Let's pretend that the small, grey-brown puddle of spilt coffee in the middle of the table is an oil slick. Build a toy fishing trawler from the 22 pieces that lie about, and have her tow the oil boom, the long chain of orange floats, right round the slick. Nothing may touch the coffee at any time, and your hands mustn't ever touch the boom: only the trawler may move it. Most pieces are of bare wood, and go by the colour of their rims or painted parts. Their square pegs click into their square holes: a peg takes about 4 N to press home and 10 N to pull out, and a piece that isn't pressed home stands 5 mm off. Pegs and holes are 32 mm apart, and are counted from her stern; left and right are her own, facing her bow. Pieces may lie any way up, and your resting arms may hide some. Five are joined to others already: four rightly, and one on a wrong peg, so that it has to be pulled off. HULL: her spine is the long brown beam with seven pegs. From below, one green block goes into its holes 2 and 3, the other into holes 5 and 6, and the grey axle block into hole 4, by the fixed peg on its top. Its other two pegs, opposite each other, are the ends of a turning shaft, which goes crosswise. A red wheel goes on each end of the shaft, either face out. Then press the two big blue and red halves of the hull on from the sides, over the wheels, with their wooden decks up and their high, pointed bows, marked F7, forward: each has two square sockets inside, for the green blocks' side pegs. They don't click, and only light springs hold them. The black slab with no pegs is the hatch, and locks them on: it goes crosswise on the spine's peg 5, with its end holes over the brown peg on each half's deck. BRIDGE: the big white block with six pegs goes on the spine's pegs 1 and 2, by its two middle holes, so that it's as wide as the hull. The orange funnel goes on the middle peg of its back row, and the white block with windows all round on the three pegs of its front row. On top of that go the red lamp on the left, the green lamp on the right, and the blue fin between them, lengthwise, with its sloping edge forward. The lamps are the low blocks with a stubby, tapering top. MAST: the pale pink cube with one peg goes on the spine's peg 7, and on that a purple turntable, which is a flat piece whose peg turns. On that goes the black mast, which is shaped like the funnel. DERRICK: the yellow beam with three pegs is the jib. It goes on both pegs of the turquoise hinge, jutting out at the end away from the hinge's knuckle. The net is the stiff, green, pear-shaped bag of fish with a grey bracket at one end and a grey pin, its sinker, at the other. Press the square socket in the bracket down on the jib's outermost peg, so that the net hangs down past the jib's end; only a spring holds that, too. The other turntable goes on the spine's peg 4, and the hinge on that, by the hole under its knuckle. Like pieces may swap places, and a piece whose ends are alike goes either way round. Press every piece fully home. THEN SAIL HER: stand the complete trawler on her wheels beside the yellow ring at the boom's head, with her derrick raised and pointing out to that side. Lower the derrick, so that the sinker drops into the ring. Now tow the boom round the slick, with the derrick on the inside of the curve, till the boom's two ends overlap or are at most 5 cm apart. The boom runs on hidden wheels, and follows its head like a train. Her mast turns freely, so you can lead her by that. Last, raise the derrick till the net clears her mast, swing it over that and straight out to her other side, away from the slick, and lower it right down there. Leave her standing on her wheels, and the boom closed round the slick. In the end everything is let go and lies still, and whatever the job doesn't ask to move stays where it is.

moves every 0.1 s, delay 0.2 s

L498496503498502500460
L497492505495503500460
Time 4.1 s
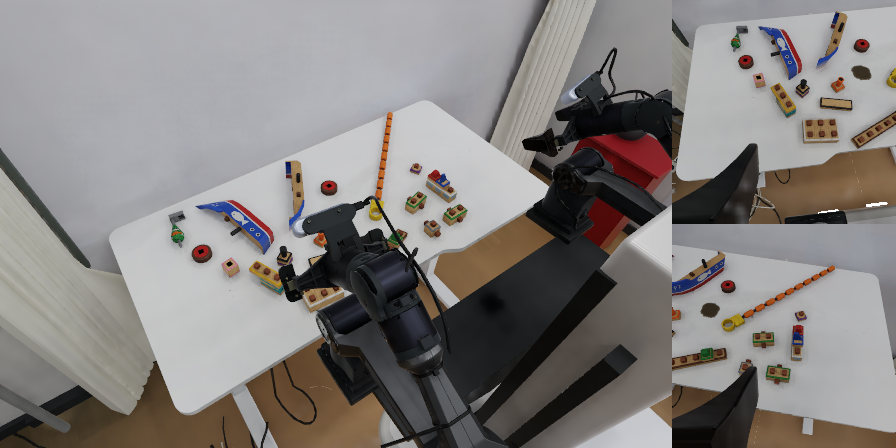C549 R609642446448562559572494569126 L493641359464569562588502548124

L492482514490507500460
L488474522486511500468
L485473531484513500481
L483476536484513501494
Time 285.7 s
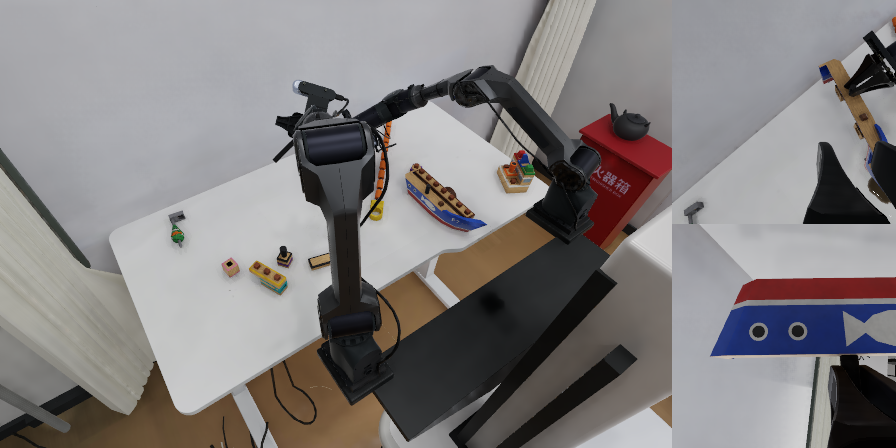C549 R489698501416553489523517404012 L479653459484561578596529497032

R533479514506494500490
R538478514506494499490
R529480512505495500490
R531480510505495500490
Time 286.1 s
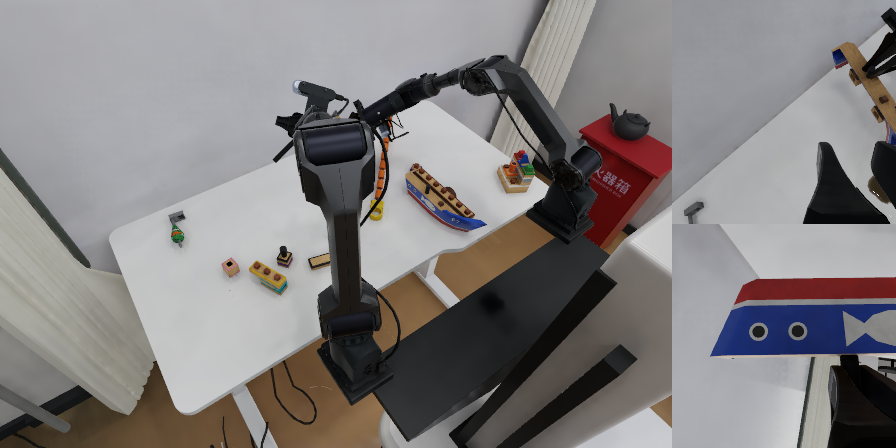C549 R500693506417555488528522406012 L479653459484561578596529497032

R535480508505495500490
R541479508505494499490
R531482507504495500490
R533482506504495500490
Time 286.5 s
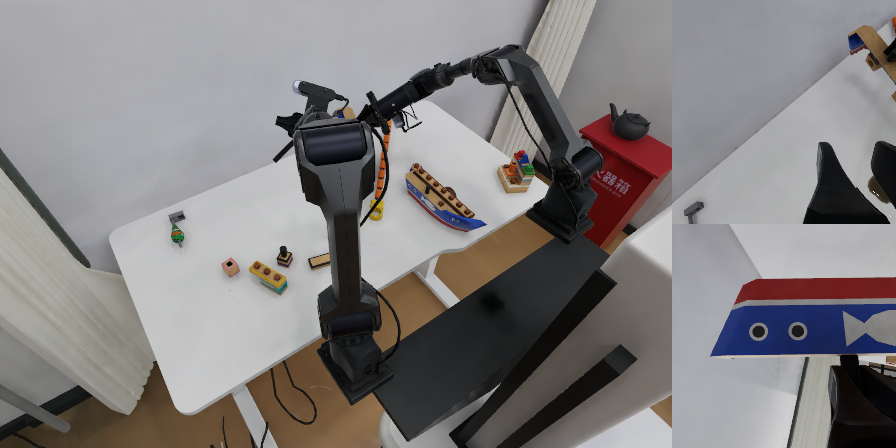C549 R510690510419557488531526409012 L479653459484561578596529497032

R537481503504494499490
R543480502504494499490
R533483502503495499490
R533483500503495500490
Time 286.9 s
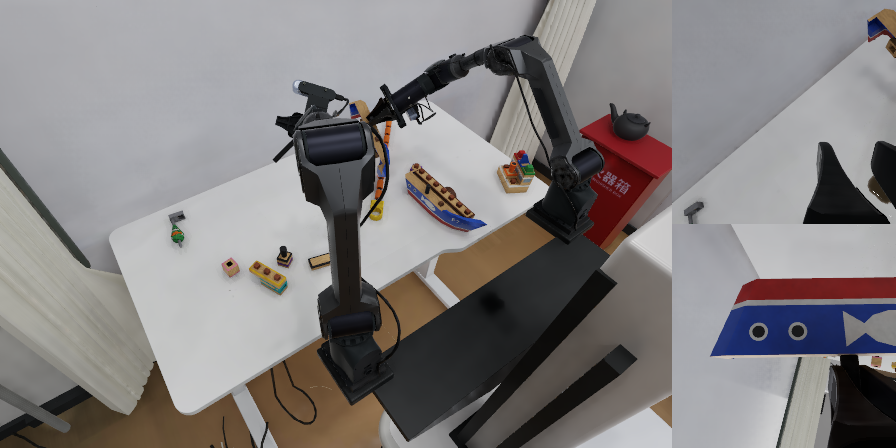C549 R521686512420559487536528411012 L479653459484561578596529497032

R536483497503494499490
R543482495503493499490
R533485497503495500490
R534485495503495500490
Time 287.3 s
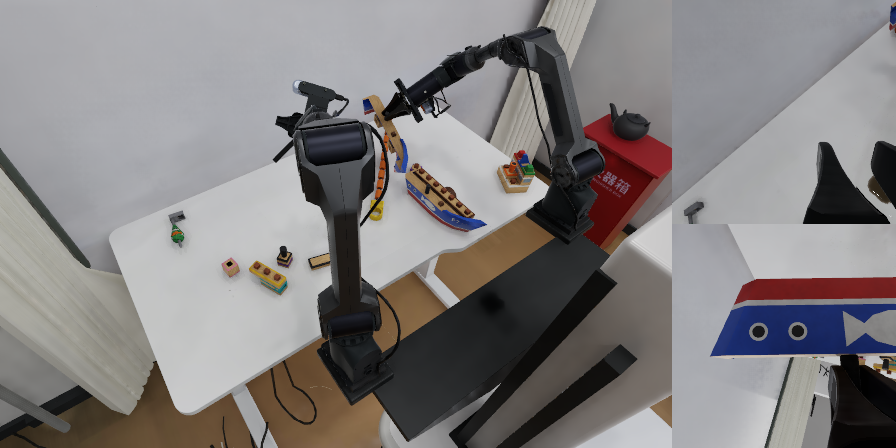C549 R532683513422560485540530413012 L479653459484561578596529497032

R537484492503495499490
R543483489502494499490
R533485492502495499490
R533486489502495500490
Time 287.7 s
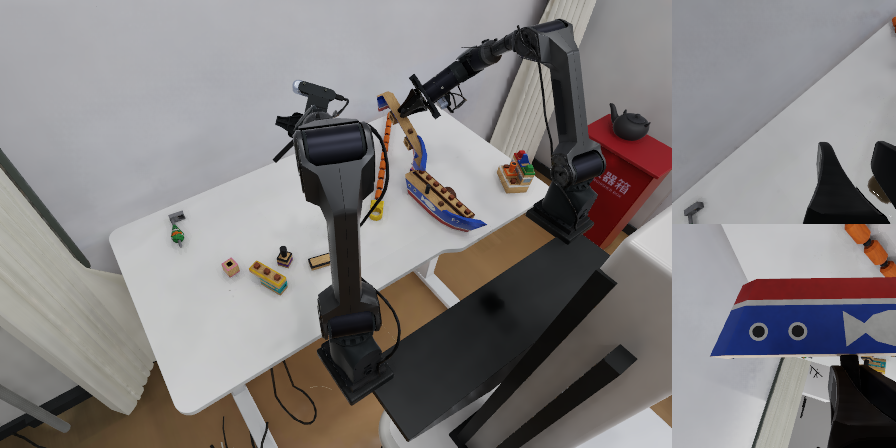C549 R543679512423562484544532416012 L479653459484561578596529497032

R535485485502494500490
R541484482501493499490
R531487487501495500490
R531488484500495500490
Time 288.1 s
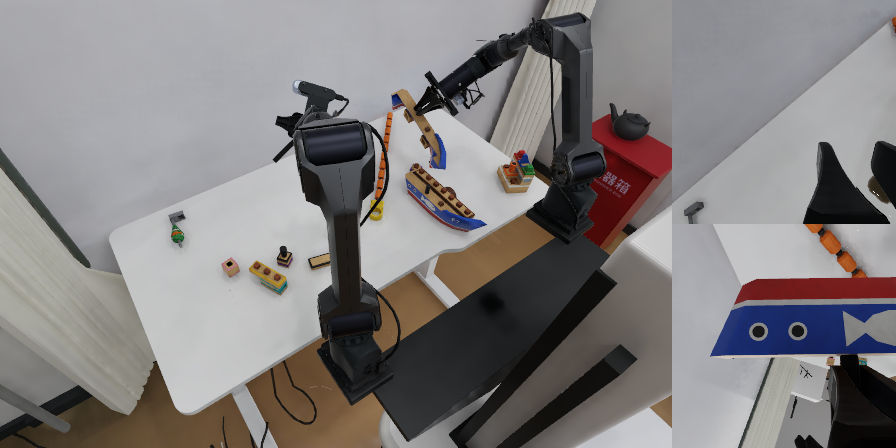C549 R554676509425563482548533419012 L479653459484561578596529497032

R534489480500494500490
R540487475500494500490
R530489481500495500490
R527498479496495500490
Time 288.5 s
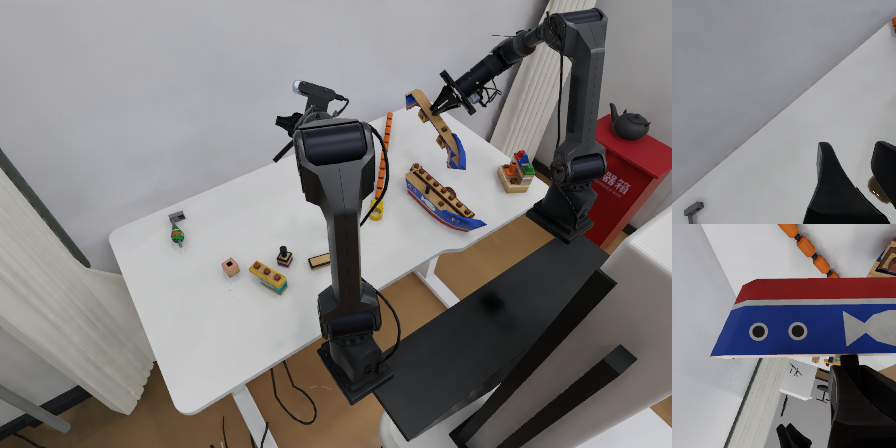C549 R565673504426564479551534421012 L479653459484561578596529497032

R528505474493495500490
R532510469490495500490
R524506476493496500490
R517514479490497501490
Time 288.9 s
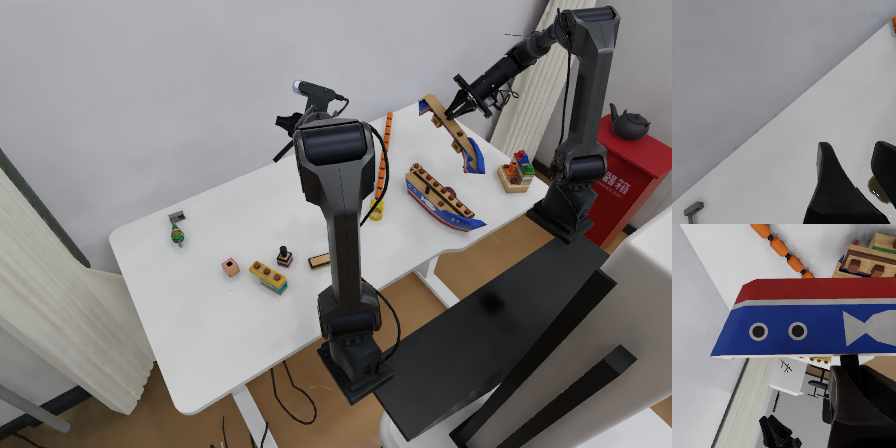C549 R574674498427564474554530422012 L479653459484561578596529497032

R512523479486497501490
R511528478483498501490
R509527478483498501490
R507522480485499501490
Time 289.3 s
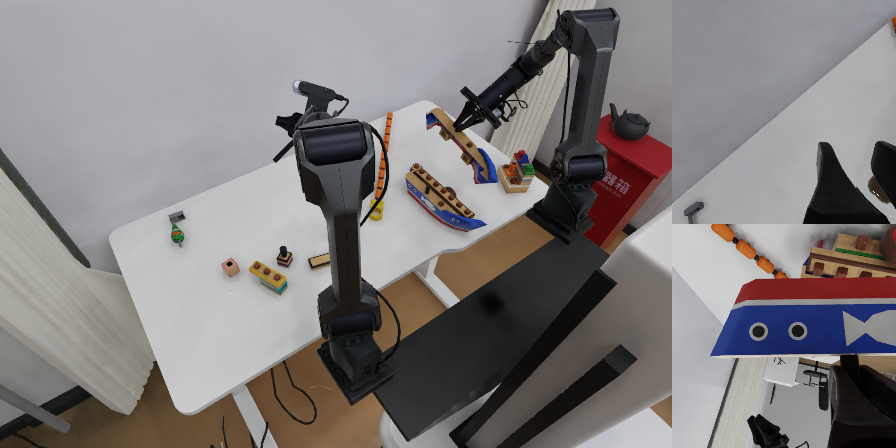C549 R579680493428561467556522420012 L479653459484561578596529497032

R505518482487499501490
R504513484489499501490
R504510486491499502490
R504506488492499502490
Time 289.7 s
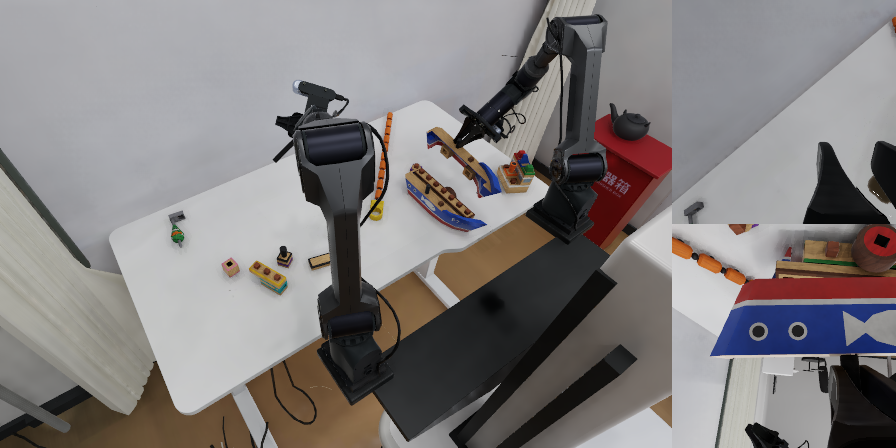C549 R580689488429557459556510418012 L479653459484561578596529497032

R504504489493499502490
R504503489493499501490
R503503489493499502490
R503503489493499502490
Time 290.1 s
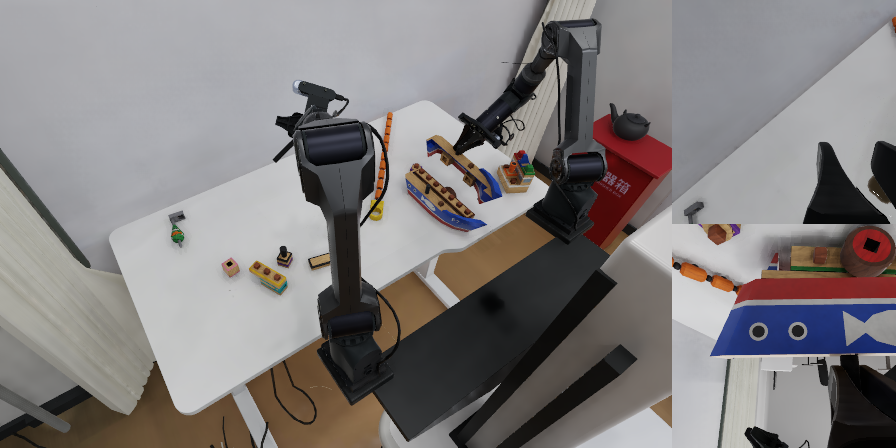C549 R580693486429555455556506417012 L479653459484561578596529497032

R504503489493499502490
R503500491494499502490
R503497493495499502490
R503495494496499502490
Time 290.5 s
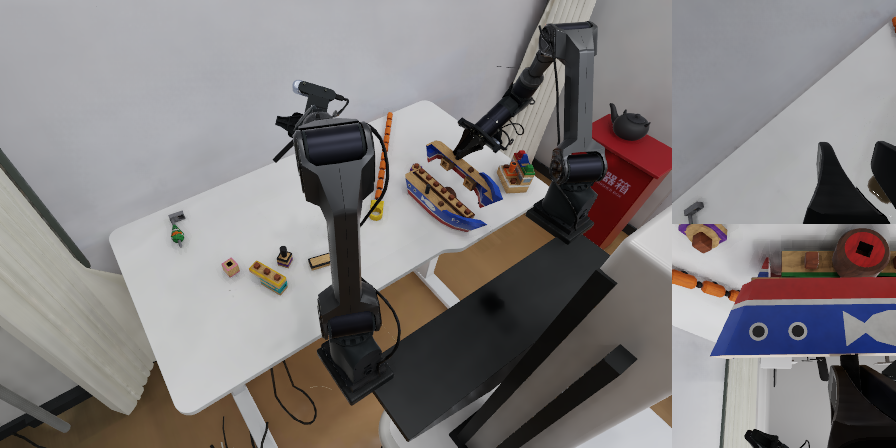C549 R581695484429553453556502417012 L479653459484561578596529497032

R503494494496499502490
R503494494496499502490
R503495494496499502490
R502495495497499502490
R501495495497499502490
R500495495497499502490
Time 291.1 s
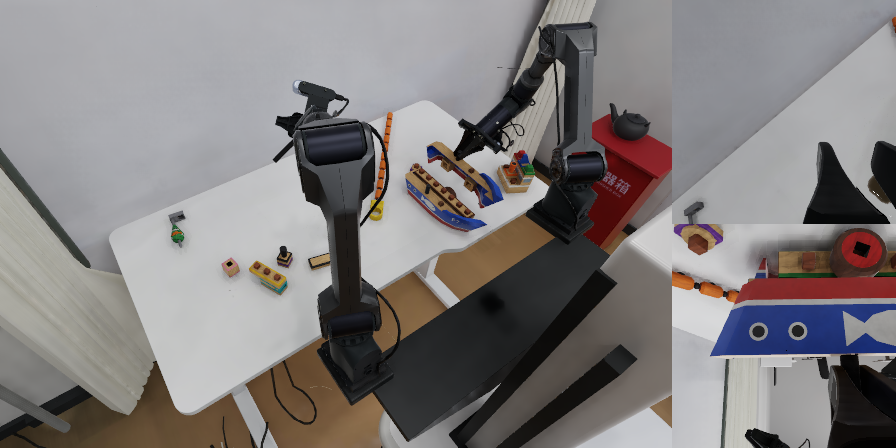C549 R581696484429552453556501417012 L479653459484561578596529497032

R499495496498499502490
R499495497
R499495497
R499495497
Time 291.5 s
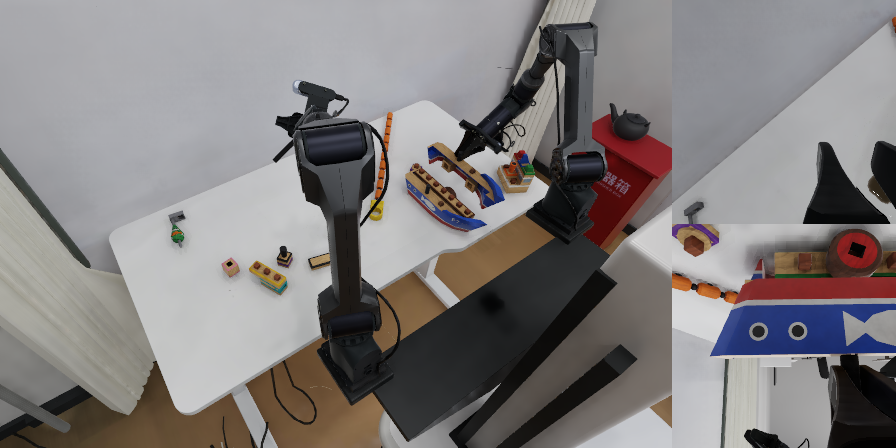C549 R582696483429552452556501417012 L479653459484561578596529497032

R499495497
R498495497
R498495497
R499495497
R499495497
R499505498498500501490
R499516498499501501490
R499525499
R500529502
R500529506502502499490
R500527510504503498490
R500523511505503497490
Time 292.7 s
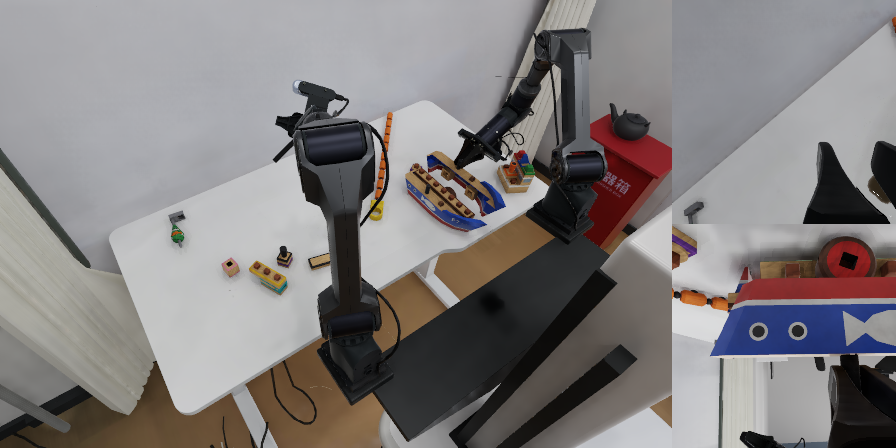C549 R582701480429548449558498418012 L479653459484561578596529497032

R501522512505503496490
R502522512506503495490
R502523512506503495490
R502524512506503495490
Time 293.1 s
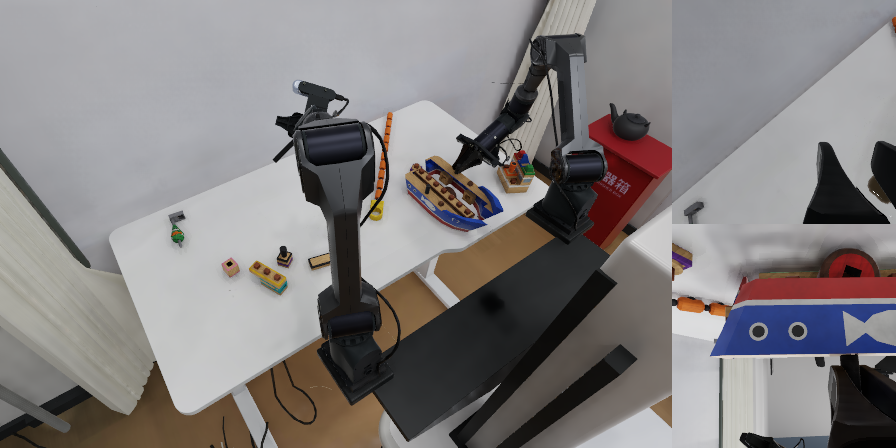C549 R581705480428546448558498418012 L479653459484561578596529497032

R502525512506503494490
R503526512506503494490
R503524511506503493490
R504522511506502493490
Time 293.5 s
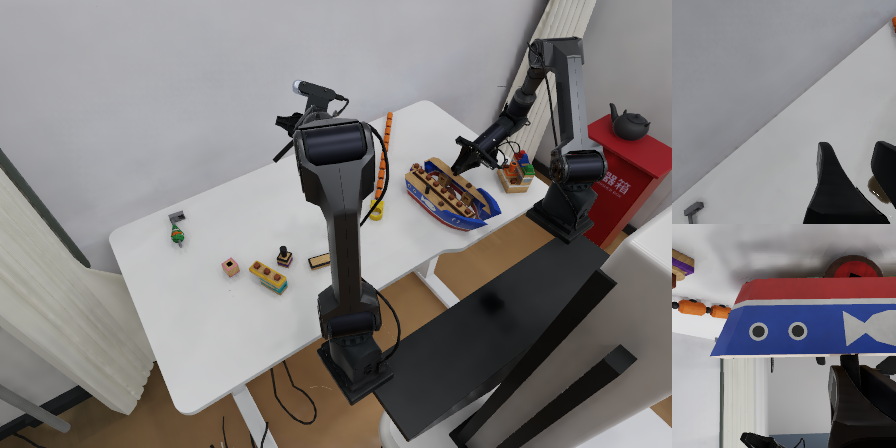C549 R581706480427545448557499418012 L479653459484561578596529497032

R504521510506502492490
R504520510506502492490
R504520510506502492490
R504520510506502492490
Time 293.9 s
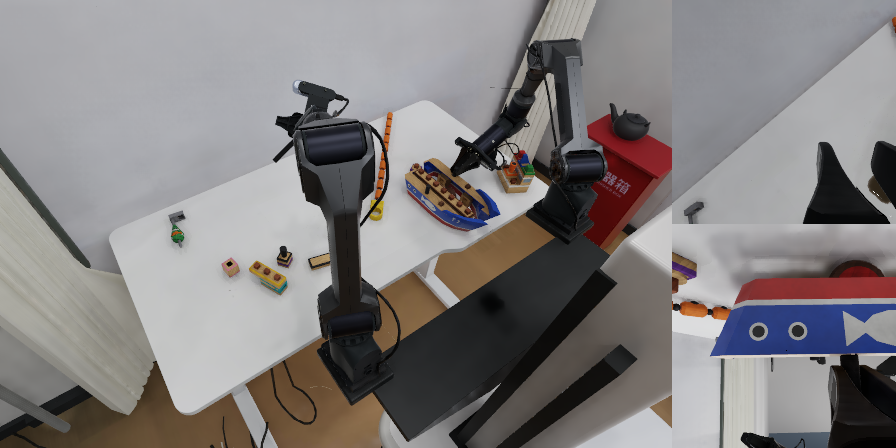C549 R580708481426544449557500418012 L479653459484561578596529497032

R504519510506502492490
R505518509506502492490
R504517509506502492490
R504515508505502493490
R503511506504502495490
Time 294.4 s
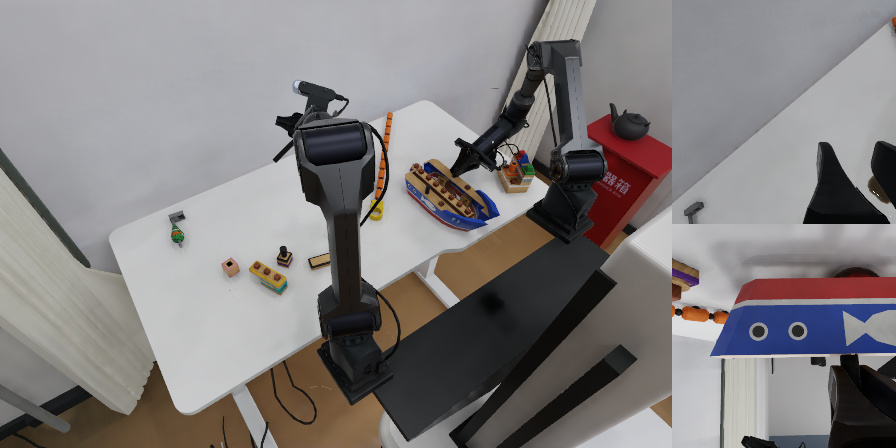C549 R581709481427545449557500418012 L479653459484561578596529497032

R502506504503501497490
R501503503
hold
hold
